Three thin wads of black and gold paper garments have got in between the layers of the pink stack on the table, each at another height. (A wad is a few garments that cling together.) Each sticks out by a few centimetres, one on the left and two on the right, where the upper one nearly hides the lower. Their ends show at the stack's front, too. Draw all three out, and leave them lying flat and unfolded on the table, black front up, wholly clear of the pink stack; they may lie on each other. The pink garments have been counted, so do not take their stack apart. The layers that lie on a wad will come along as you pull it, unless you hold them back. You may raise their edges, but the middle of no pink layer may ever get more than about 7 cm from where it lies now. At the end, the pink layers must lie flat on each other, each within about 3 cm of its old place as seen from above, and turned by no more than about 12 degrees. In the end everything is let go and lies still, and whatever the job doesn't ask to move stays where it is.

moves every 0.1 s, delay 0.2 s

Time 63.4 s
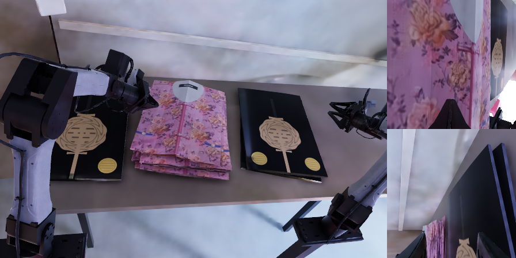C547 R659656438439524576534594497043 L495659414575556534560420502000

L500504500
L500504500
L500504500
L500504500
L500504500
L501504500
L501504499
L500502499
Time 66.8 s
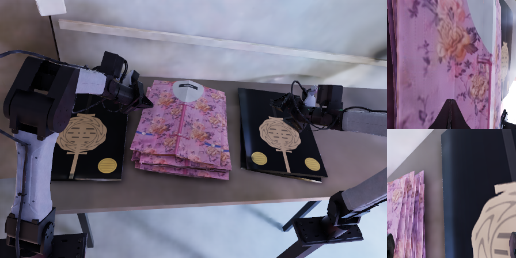C547 R600659424455562564578563494097 L490665419575557534560420502000

R468489499500506489500 L497502501
R475492499500505491500 L497502501
R478497499498507490500 L497502501
R477503498496508489500 L497502501
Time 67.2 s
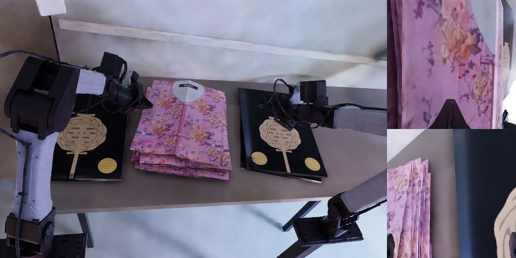C547 R588655422459565564583556497097 L490666419575557533560420502000

R469503497496507488500 L498502501
R475501496497506490500 L498502501
R479501497497507490500 L499502501
R478502497497507489500
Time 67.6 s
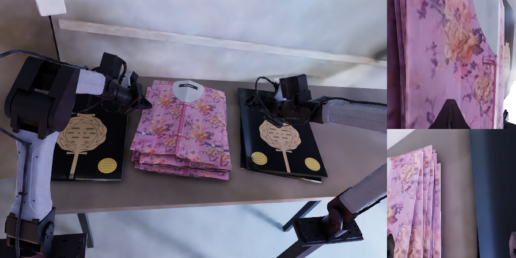C547 R577656420466570563589546496097 L489666419575557533560420502000

R470502497497507487500 L499502501
R475502495498506489500
R478503495498506489500
R479503495497507488500 L499502500
